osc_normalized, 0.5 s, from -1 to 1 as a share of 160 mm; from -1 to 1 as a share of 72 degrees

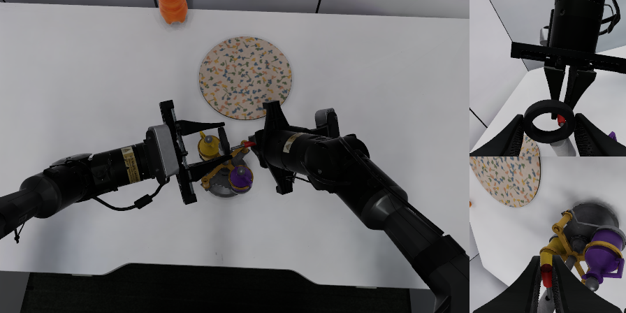R 362 -57 165, 40 42 -82, -83 -20 -51, 9. L 347 6 201, 35 -92 -17, -88 -26 -39, 45. Camera 104 -28 872, 31 1 -95, 4 -100 0

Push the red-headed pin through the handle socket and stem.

[0.000, 0.002, -0.002, 0.004, 0.006, -0.004, 1.00, 0.000, 0.000, 0.000, 0.000, 0.000, 0.000, 1.00]
